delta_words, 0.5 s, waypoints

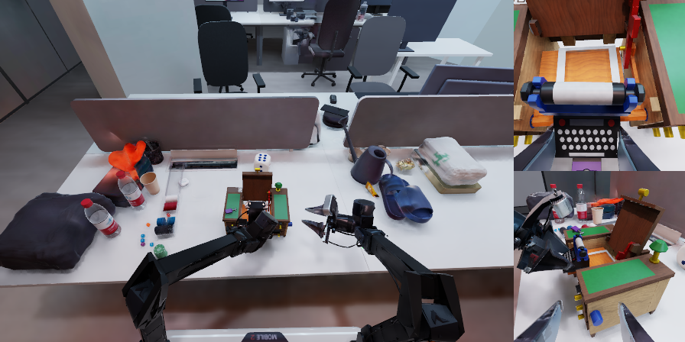R 186 677 431, -91 19 36, 37 -1 93, 48. L 5 738 433, 5 68 73, 100 2 -8, 52. Camera 865, 1 72 69, 100 -1 0

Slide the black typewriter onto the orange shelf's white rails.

R right 0 open 1 L left 1 down 2 away 8 tipaway 3 ccw 4 tipright 2 close 14
